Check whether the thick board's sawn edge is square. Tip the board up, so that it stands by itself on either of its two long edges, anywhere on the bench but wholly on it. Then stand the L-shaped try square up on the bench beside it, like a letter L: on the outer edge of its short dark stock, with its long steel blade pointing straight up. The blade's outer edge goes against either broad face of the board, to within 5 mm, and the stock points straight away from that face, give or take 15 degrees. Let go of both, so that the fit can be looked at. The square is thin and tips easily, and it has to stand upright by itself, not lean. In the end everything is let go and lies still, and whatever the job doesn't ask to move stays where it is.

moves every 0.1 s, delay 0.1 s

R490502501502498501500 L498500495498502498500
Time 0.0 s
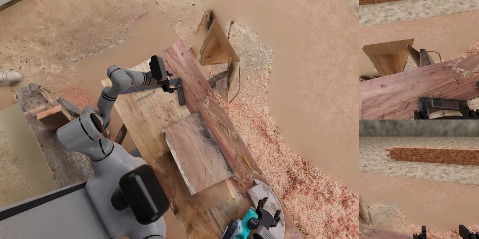C584 R594757194558558557569502428064e507745147 L496784326556581516525501403065e423747279

R480503501504497502500 L496501489497503495500
R461507501507494503500 L491503480494505491500
R446510502510492504500 L489503471491508488500e464494483
R440512502512492506500e448502488 L486503468490508487500e461491485
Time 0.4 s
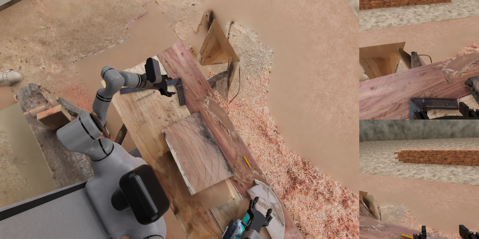C584 R583758195553555565574508434064e499746146 L495785320565576506517493402065e418747275

R441511502512491506500e448497487 L483504470491508487500
R442511500511492505500 L485504470490508487500
R441512501512492506500 L487502470489508487500
R441514502513491507500e460491497 L488502469489508487500e484493496
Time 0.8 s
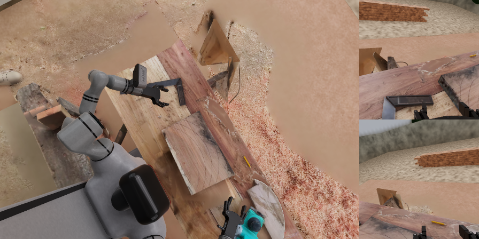C584 R558763196539546580582522447064e480746144 L489786307578562487501479402065e407744269

R443516500513491507500e465488492 L488502470490508487500e485492500
R449524495509494505500 L488503473491509487500
R453529496507495504500 L490503473490509487500
R463535496504498503500 L492504471492507490500
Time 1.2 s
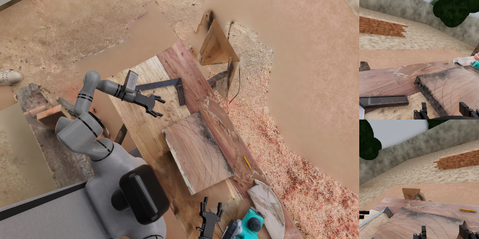C584 R536771196526536590586534462064e467743144 L484788295585543469483467407065e404742269

R471540494e483491496 L493506469495505493500
R477543493e489491490 L497512468497502497500
R481544488 L499517468
R488530492 L500514476e495498486
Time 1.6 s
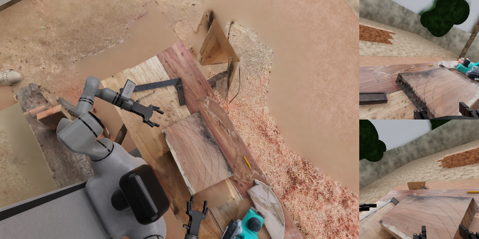C584 R524788194524534591586536464064e462740143 L482791282586534462474463411065e404743267

R493518497 L501509485e492496494
R498508499e501497491 L499504496
R499503500e499496492
R500500498
